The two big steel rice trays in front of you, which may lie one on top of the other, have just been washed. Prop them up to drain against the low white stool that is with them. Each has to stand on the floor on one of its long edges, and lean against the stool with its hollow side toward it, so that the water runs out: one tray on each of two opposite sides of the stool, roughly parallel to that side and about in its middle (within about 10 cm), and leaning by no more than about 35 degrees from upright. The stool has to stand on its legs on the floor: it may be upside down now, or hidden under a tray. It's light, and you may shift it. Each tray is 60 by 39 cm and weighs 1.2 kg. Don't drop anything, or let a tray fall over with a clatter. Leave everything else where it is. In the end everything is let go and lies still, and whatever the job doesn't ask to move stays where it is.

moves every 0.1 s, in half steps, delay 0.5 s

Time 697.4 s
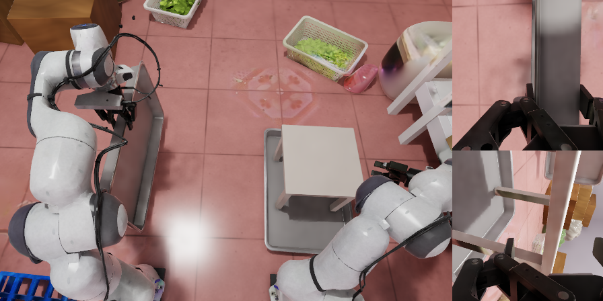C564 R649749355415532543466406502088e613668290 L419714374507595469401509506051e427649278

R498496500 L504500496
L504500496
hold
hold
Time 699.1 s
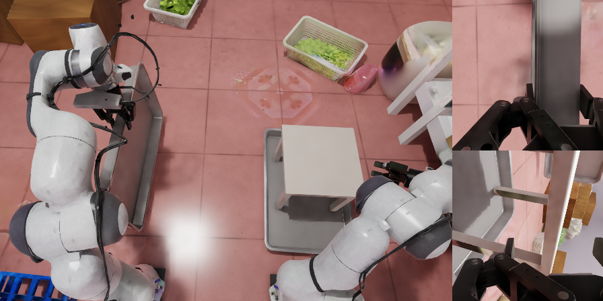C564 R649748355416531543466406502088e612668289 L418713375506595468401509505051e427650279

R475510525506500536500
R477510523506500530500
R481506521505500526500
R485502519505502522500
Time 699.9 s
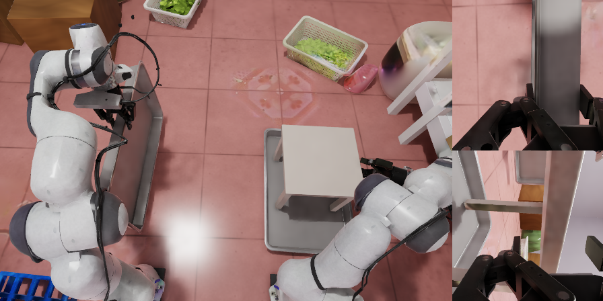C564 R636750360409511540489401502075e615672293 L418713375506595468401509506051e427650279

R495498514505504514500
R499498512505504512500
R503498510505504512500
R506498508505504510500
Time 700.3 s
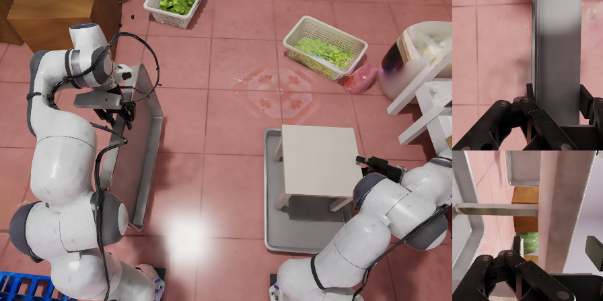C564 R632750362408507539494400502075e615673294 L418713375506595468401509506051e427650279

R510498507504504508500
R510498507504504508500
R510498507504504508500
R510500505502504508500
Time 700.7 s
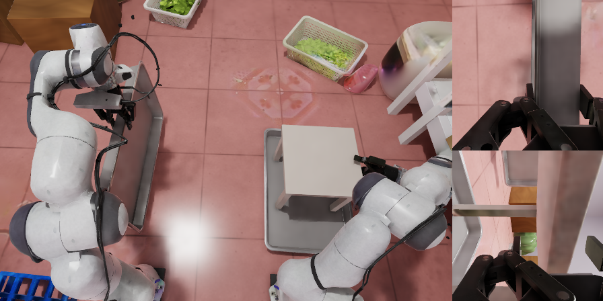C564 R630750363408504539496400502075e614673294 L419714375506595468401509506051e427650279

R510504501502502506500
R510506499
R508504500
R506502502
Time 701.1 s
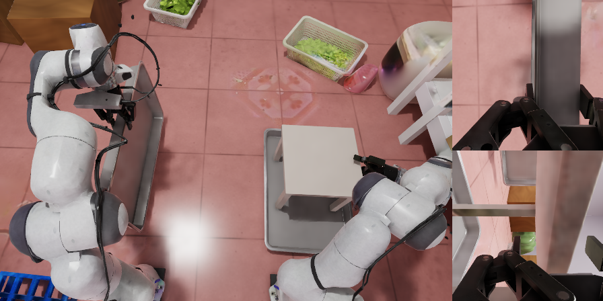C564 R630749363408503540497400501075e615673294 L419714375507595468401509506051e427650279

R502498504
R502498504
hold
hold
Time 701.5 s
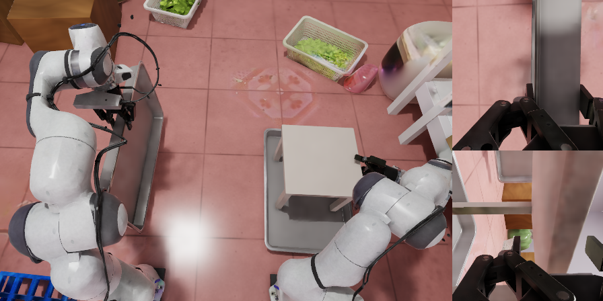C564 R631750363409499542501400500075e615674295 L419713374507595468401509506051e427650279

R498504498
R496504498
R496502498
R496502498
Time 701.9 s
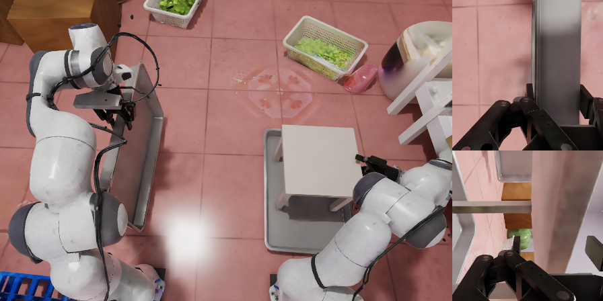C564 R631749364409499542501400500075e616674295 L419713374507595468401509505051e427650279

hold
hold
R498500498500500498460
R498500498500500498460
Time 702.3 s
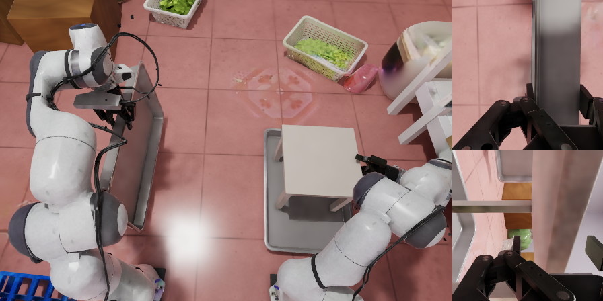C564 R632750364409500541500400500075e616675295 L419713374507595468401509506051e427650279

R498500498500500498460
R498500498500500498460
R498500498500500498460
R498500498500500498467
R498502498500500498477
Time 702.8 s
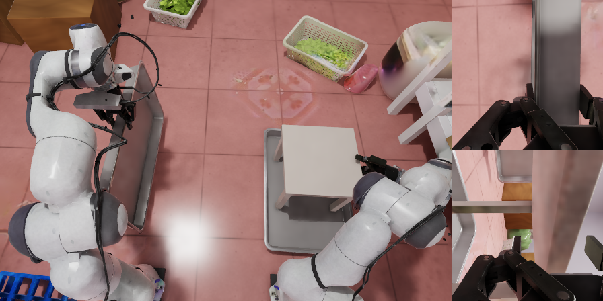C564 R631750364409499541501400500066e616675295 L419713374507595468401509506051e427650279

R498502498500500498477
R498502498500500498477
hold
hold
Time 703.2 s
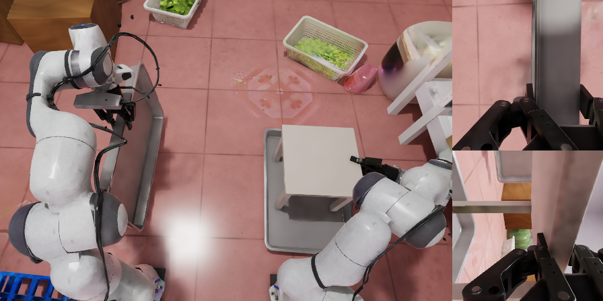C564 R631749364409499541501400500023e616675295 L419713374507595469401509506051e427650279

hold
hold
hold
hold
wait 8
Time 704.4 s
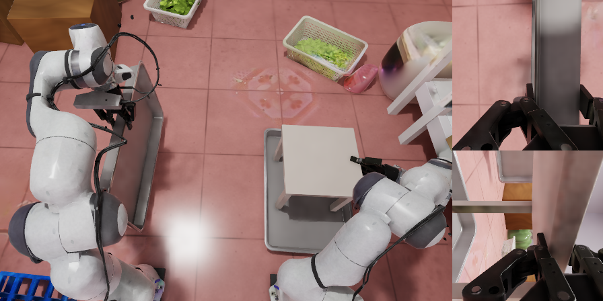C564 R631750364409500541500400500023e616674295 L419713374507595469401509505051e427650279

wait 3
R498490498
R498478498
R498450498
R498422500
R500390502
R502362502
R508348504500502508490
R510344503499502510490
R506366502499502514490
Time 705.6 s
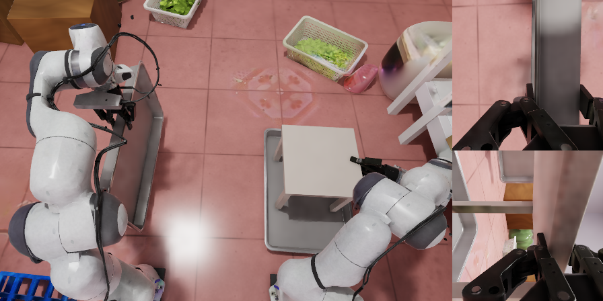C564 R631750363409501541499400500023e615674295 L419713374507595469401509505051e427650279

R502390500499502516490
R500414500499502518490
R500428502499502518490
R502430504499500518490
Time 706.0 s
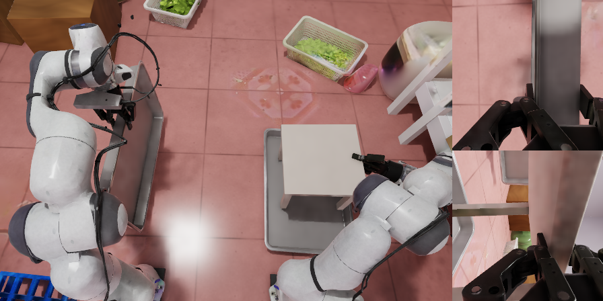C564 R630743363408505540494400500024e612669291 L419713374507595469401509505051e427650279

R502428506501500518490
R504426506501500516490
R504436504501500514490
R506456502499500512490
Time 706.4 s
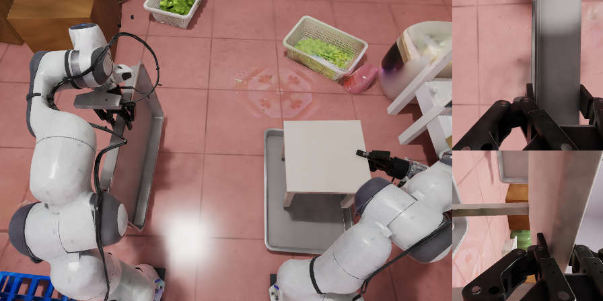C564 R631735363409507541492400500024e610665287 L419713374507595469401509505051e427650279

R508480500496500508490
R508500502496500504490
R506512504
R502514506
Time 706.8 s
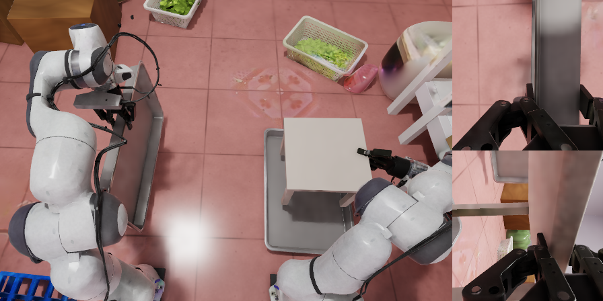C564 R630730363409503541496400499024e610664286 L419713374507595469401509505051e427650279

R500514506
R500514506
R500512506
R502508506
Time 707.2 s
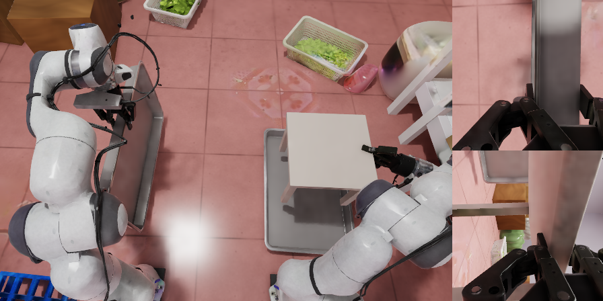C564 R631724363409500541500400499024e610663284 L419713374507595469401509505051e427650279

R502504504
hold
hold
hold
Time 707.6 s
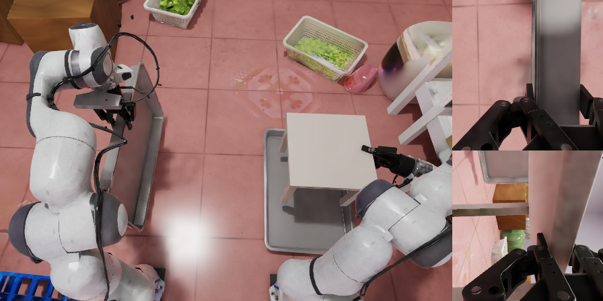C564 R631725363409500541500400500024e610663285 L419713374507595469401509505051e427650279

hold
hold
hold
R478498499
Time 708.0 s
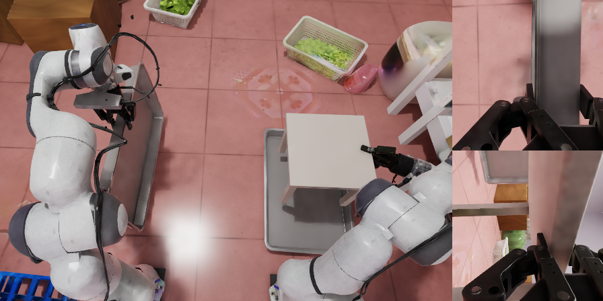C564 R631726364409500541500400501024e610664286 L419713374507595469401509505051e427650279

R454498500
R426498502
R400498501
R384496500502504500490
R376492495
R375488491
R379486488502506500490
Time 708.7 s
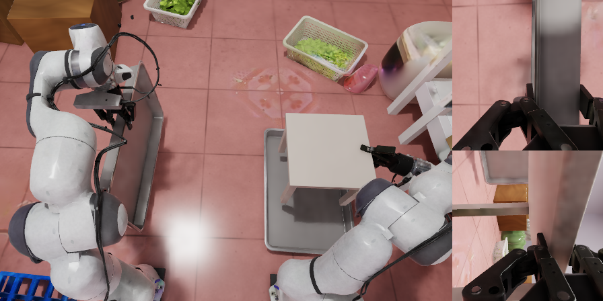C564 R630726364408500540500400501024e610664286 L419713374507595469401509505051e427650279

R381486488502506500490
R383486488504506500490
R385488488504506500490
R385488488504506500490
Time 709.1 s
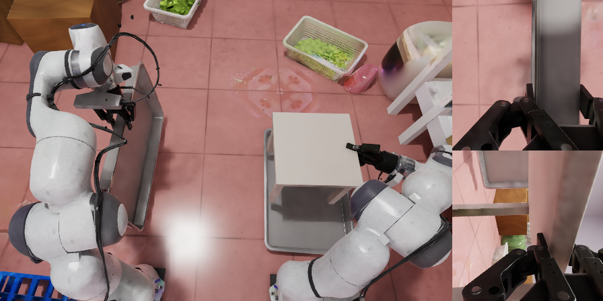C564 R617728367408500539501400501024e604660283 L419713374507595469401509505051e427650279

R387488490504506498490
R387488490504506498490
R389488488504506498490
R389486488506506498490
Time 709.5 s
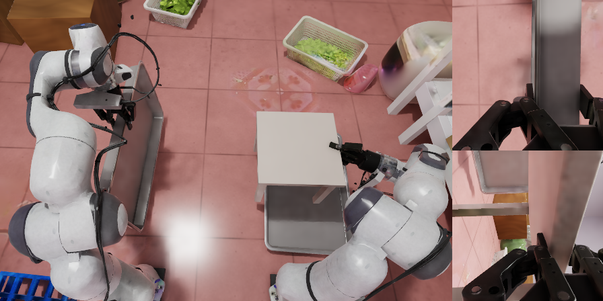C564 R601727367408499539502400502024e598655277 L419713374507595469401509505051e427650279

R391486486506506498490
R391486486506506498490
R391486486506506498490
R395486486506506498490
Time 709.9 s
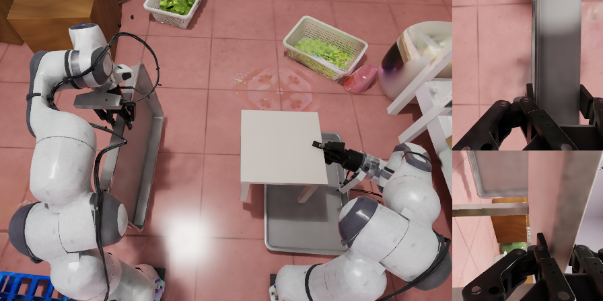C564 R586728368408499539502400502024e593651271 L419713374507595469401509505051e427650279

R395486486506504498490
R395486486506504498490
R397486485506504498490
R397490487506504496490
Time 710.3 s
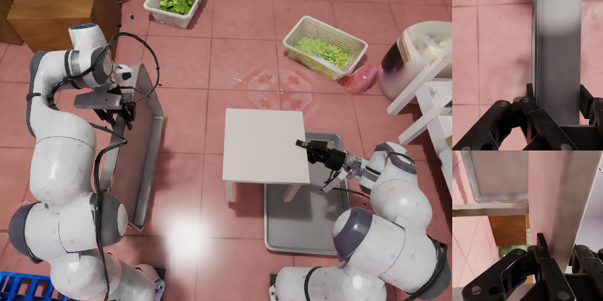C564 R571728369408498540503400502024e589649266 L419713374507595469401509505051e427650279

R399492485506504496490
R401494485508504496490
R403502485508504496490
R407510485508504496490
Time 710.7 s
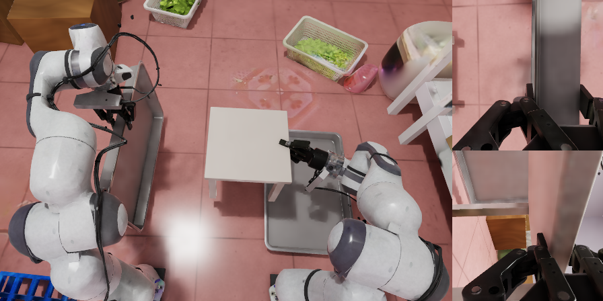C564 R556728370409497541504400503024e585648262 L419713374507595469401509505051e427650279

R409518487508502496490
R417530488508502496490
R421544490508502496490
R430554494506500496490
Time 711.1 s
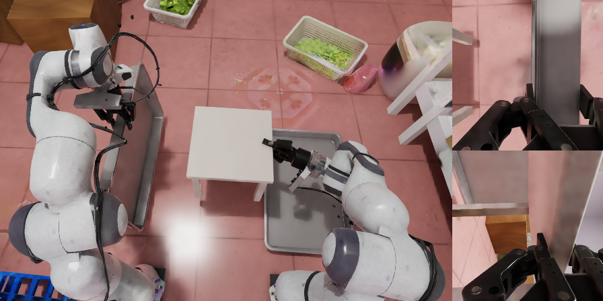C564 R541729370409497541505400503024e582647260 L419713374507595469401509505051e427650279

R452548497506500494490
R472552500506500494490
R486550503508500494490
R492546504508500496490
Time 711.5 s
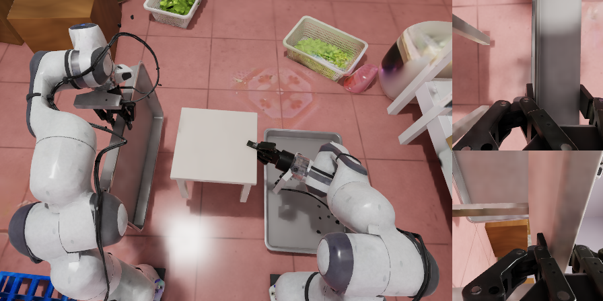C564 R527732370409497542505400503024e579647261 L419713374507595469401509505051e427650279

R492534504508498498490
R492526502508498498490
R490518503510496499490
R492514502510496499490
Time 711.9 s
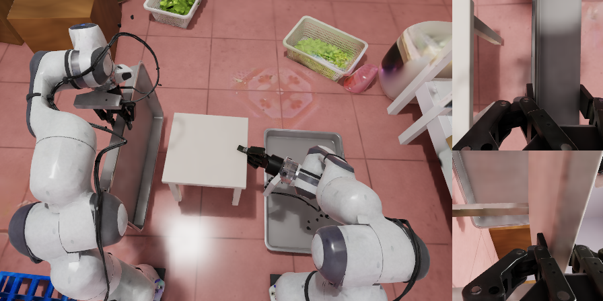C564 R520740369410497543504400503024e578648266 L419713374507595469401509505051e427650279

R492508500510496499490
R492508500510498499490
R494510500510498497490
R494508498508498498490
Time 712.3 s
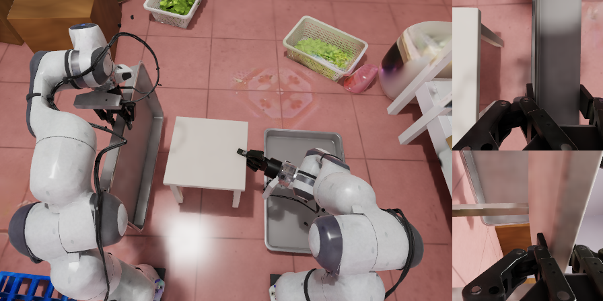C564 R521746369410499544503400504024e578649271 L419713374507595469401509505051e427650279

R494510498508496498490
R494512498508496498490
R494512498508496496490
R496510496508496496490
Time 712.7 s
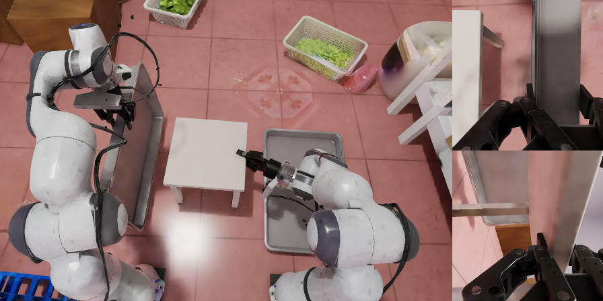C564 R520749369410498544504400503024e577651274 L419713374507595469401509505051e427650279

R496510496508496496490
R496510496506496496490
R496510496506496496490
R496510496506496496490
